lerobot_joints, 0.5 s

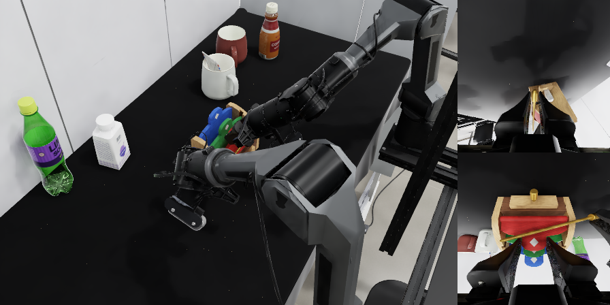R joints 59 109 -74 -53 52 -85, 329 -11 99, 67 -5 -74, 8 100 0, 44. L joints -17 98 -56 -46 39 -65, 325 113 57, 19 -53 -83, 97 -5 25, 12. Camera -2 635 787, 33 -61 -72, -88 -48 0
{"right_j1.pos": 58.5, "right_j2.pos": 108.7, "right_j3.pos": -74.3, "right_j4.pos": -53.4, "right_j5.pos": 52.2, "right_j6.pos": -84.6, "right_grip.pos": 44, "left_j1.pos": -16.7, "left_j2.pos": 97.7, "left_j3.pos": -55.8, "left_j4.pos": -46.5, "left_j5.pos": 39.3, "left_j6.pos": -64.6, "left_grip.pos": 12}

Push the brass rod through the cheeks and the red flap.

{"right_j1.pos": 58.5, "right_j2.pos": 108.7, "right_j3.pos": -74.3, "right_j4.pos": -53.4, "right_j5.pos": 52.2, "right_j6.pos": -84.6, "right_grip.pos": 40, "left_j1.pos": -19.2, "left_j2.pos": 99.0, "left_j3.pos": -57.4, "left_j4.pos": -46.2, "left_j5.pos": 37.9, "left_j6.pos": -66.0, "left_grip.pos": 9}
